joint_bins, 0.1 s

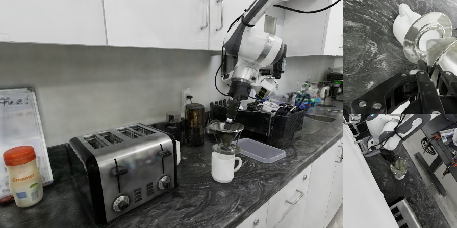R joints -5 18 -11 -117 36 120 -68, 557 -50 179, 0 47 -88, -49 77 41, 13. Camera 173 513 390, 76 -60 -24, -63 -78 -3

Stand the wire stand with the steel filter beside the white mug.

125 131 127 133 127 125 125 1
